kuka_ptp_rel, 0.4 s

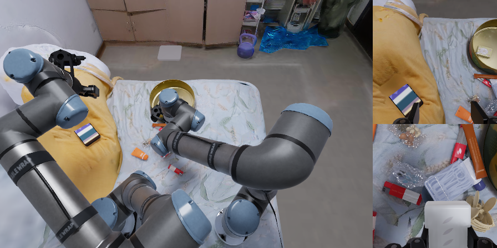R joints -39 -94 -120 -55 83 -19, 420 8 143, 12 -5 -99, 93 -34 13, 46. L joints -44 -53 -110 -85 71 40, 372 323 467, 48 3 -88, 4 -100 -1, 65. Camera -133 -48 1048, 55 0 -83, 1 -100 0

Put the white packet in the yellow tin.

R: PTP_REL {A1 -5.82, A2 -12.34, A3 16.19, A4 -3.18, A5 0.78, A6 -1.08}
R: GRIP(5.9)
L: GRIP(65.2)
